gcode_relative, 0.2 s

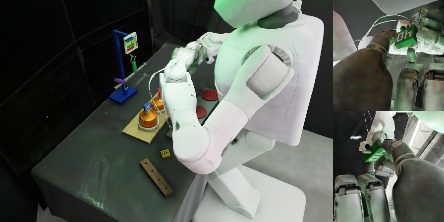R 301 -43 258, -40 90 -16, -92 -39 5, 32, tips -45 -76 198, -43 -118 198, -24 -79 95, -4 -82 90, 15 -87 80. L 296 -27 268, 5 -71 -70, 37 -64 67, 30, tips -47 77 196, -45 116 196, -25 78 98, -4 80 93, 15 85 83. Camera -16 879 870, 32 -66 -68, -90 -43 -2

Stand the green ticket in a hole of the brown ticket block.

T1 G91 G1 X0.0 Y0.0 Z0.0 A0.0 B0.0 C0.0 S0.0
T2 G91 G1 X0.8 Y-6.0 Z-6.1 A0.0 B0.0 C0.0 S32.5
